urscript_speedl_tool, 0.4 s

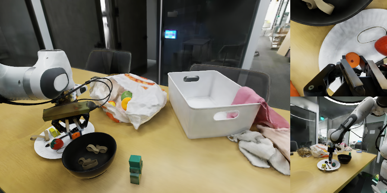R -295 439 501, 0 100 0, -94 0 -35, 36. Camera 457, -1 47 88, 100 2 0

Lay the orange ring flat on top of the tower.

speedl(in_tool([0.008, -0.007, -0.163, 0.00, 0.00, 0.00]), a=5)
rq_move(254)
